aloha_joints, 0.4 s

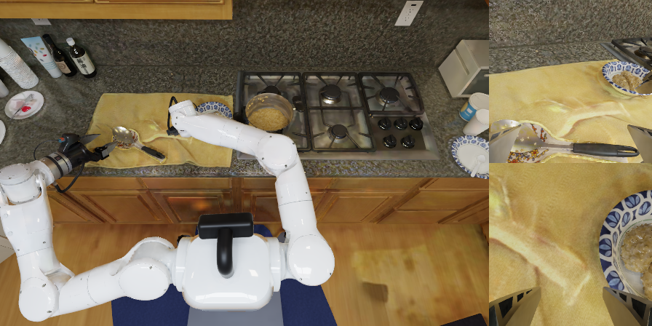R joints 13 -97 -9 -59 151 39 -58, 573 176 113, 50 18 -85, 40 -92 4, 46. L joints 130 -20 -152 -91 -57 41 -56, 468 435 210, 78 -48 -41, -47 -87 13, 85. Camera -133 -28 1075, 48 -3 -87, -5 -100 1
[2.265, -0.351, -2.649, -1.590, -0.990, 0.715, -0.980, 1.00, 0.223, -1.693, -0.160, -1.026, 2.627, 0.681, -1.006, 0.53]

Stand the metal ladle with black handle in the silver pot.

[2.283, -0.332, -2.672, -1.521, -0.957, 0.690, -1.055, 1.00, 0.237, -1.702, -0.136, -1.094, 2.534, 0.726, -0.875, 0.54]
